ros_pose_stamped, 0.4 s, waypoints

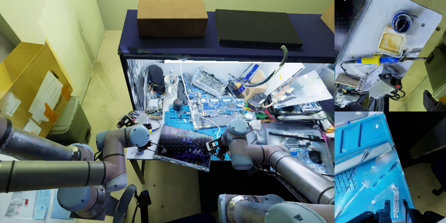R 284 -244 34, 0 0 -100, -97 25 0, 22. L 351 214 122, 53 23 -82, -40 92 0, 87. Camera -85 32 992, 54 3 -84, 8 -100 2
right_pose: {position: {x: 0.2838, y: -0.2444, z: 0.0338}, orientation: {x: -0.614, y: 0.790, z: -0.001, w: 0.002}}
right_gripper: {position: 0.0217}
left_pose: {position: {x: 0.3506, y: 0.2135, z: 0.1217}, orientation: {x: -0.197, y: 0.933, z: 0.061, w: 0.295}}
left_gripper: {position: 0.0871}

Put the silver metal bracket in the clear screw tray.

right_pose: {position: {x: 0.2838, y: -0.2433, z: 0.0147}, orientation: {x: -0.613, y: 0.790, z: -0.001, w: 0.002}}
right_gripper: {position: 0.0216}
left_pose: {position: {x: 0.3505, y: 0.2136, z: 0.1217}, orientation: {x: -0.197, y: 0.933, z: 0.061, w: 0.294}}
left_gripper: {position: 0.0874}
